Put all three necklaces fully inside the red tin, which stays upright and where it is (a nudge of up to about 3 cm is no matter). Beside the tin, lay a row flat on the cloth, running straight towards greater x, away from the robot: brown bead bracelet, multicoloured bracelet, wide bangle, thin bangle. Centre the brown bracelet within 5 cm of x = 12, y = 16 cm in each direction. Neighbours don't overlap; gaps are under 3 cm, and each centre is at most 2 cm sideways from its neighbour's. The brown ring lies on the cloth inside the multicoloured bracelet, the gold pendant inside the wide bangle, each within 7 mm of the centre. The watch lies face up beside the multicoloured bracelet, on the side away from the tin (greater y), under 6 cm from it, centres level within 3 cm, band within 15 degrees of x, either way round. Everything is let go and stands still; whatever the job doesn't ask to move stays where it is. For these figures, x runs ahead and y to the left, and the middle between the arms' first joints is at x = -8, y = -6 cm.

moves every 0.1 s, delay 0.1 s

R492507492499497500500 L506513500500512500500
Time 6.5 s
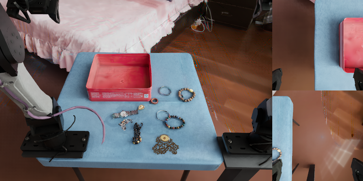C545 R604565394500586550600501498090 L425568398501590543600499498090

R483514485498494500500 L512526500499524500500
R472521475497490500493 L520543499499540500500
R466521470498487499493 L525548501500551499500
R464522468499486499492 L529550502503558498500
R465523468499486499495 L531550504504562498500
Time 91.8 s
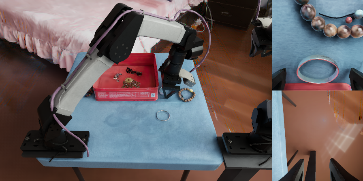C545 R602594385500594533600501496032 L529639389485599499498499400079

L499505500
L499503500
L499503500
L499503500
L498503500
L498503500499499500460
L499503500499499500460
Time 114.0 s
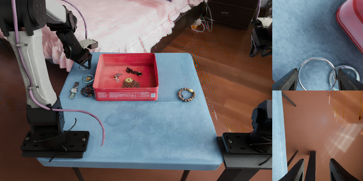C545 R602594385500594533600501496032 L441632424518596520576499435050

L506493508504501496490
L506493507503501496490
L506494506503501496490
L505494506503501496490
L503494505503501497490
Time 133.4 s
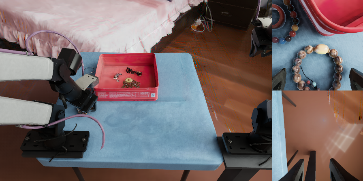C545 R602594385500594533600501496032 L451638369518595527586499448079

L501494500
L501488500
L501482500
L497467502501495500500
L493456501501491499500
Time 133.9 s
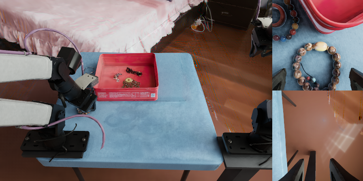C545 R602594385500594533600501496032 L451634369518594528585499448079

L483449513501483499500
L473449525499477499500
L473448537498473500500
L479446544498473499500
L485448544500474499500
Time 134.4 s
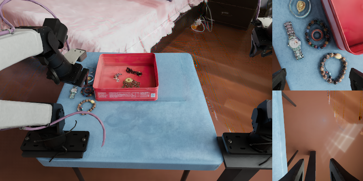C545 R602594385500594533600501496032 L444612382511593536596499471079

L485450542502474499500
L486464529501478500500
L488473520500482500500
L491486508499488500500
L493493502498492500500
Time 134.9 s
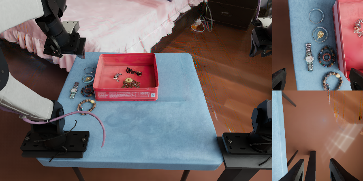C545 R602594385500594533600501496032 L441598395505592539600498493079

L494496500499494500500
L495495501500495500500
L496494502500496501500
L496494502501497501500
L497495502
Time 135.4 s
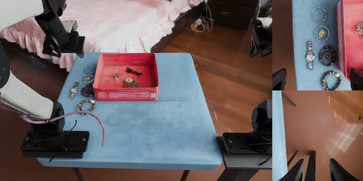C545 R602594385500594533600501496032 L440598395503592538600498496079

L498498501
L499498501
hold
hold
hold
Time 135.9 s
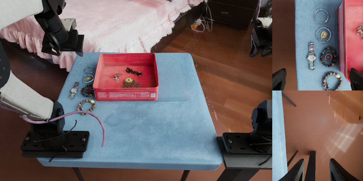C545 R602594385500594533600501496032 L440597395502592539600499497079

hold
hold
hold
hold
hold
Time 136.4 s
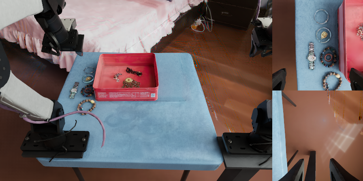C545 R602594385500594533600501496032 L440597395502592539600499497079

hold
hold
hold
hold
hold
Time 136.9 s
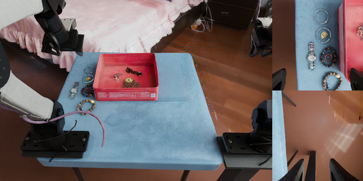C545 R602594385500594533600501496032 L440597395502592539600499497079

hold
hold
hold
hold
hold
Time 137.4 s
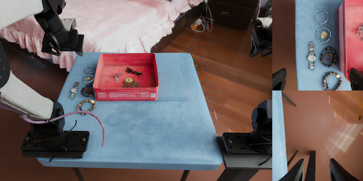C545 R602594385500594533600501496032 L440597395502592539600499497079

done
